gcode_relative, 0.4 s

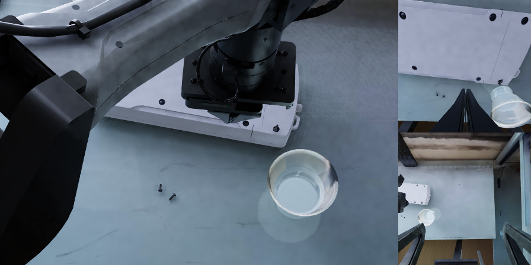R 283 -275 308, 48 0 -88, 0 -100 0, 98. L 321 -29 71, -2 3 -100, -1 -100 -3, 3. Camera 1 -1 719, 41 0 -91, 7 -100 3

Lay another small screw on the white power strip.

T1 G91 G1 X0.0 Y0.0 Z0.0 A0.0 B0.0 C0.0 S98.2
T2 G91 G1 X4.0 Y-2.9 Z-7.9 A0.0 B0.2 C0.8 S0.0
